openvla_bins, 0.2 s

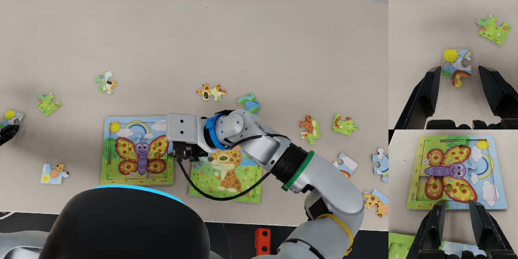R -44 34 668, -74 22 63, -1 -95 32, 30. L -398 -10 685, 18 -41 90, 97 23 -9, 49. Camera 672, 0 -31 -95

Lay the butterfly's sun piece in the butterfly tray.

128 129 131 128 129 128 93 127 128 130 126 129 131 155
